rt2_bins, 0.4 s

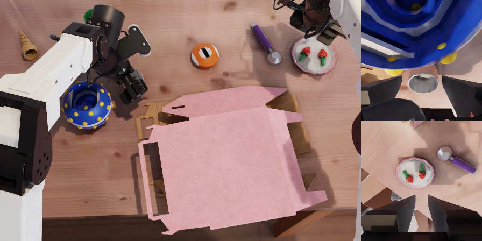R 507 -277 121, 25 -22 -94, 63 78 -2, 21. L 456 117 29, 15 -29 -94, 88 47 -1, 66. Camera -2 29 885, 39 -2 -92, -4 -100 0

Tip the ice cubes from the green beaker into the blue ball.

0 129 127 126 128 128 127 197 130 137 168 120 126 128 63
